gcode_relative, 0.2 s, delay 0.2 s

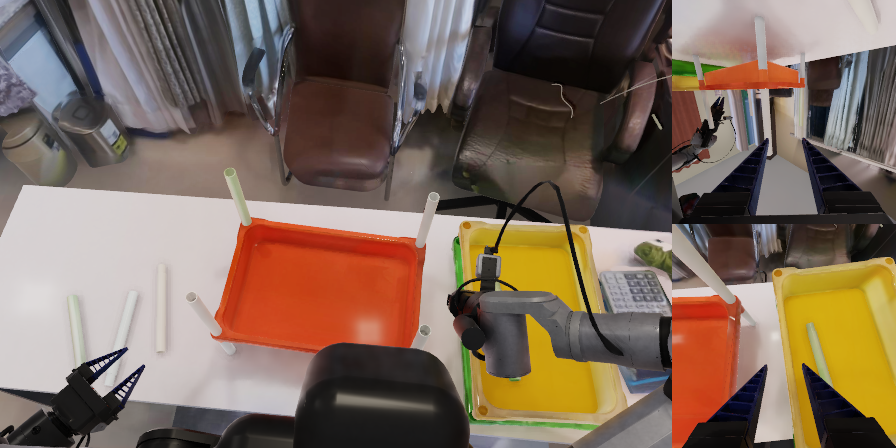R 393 -245 214, 56 -5 -83, -8 -100 1, 51. L 214 428 230, 80 -58 -17, 59 81 0, 51. Camera 7 2 1204, 48 5 -87, 8 -100 -1

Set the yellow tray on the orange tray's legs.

T1 G91 G1 X-0.1 Y-0.6 Z-6.6 A0.1 B0.0 C-0.1 S51.9
T2 G91 G1 X-0.7 Y0.2 Z-0.6 A0.2 B0.2 C0.0 S51.6
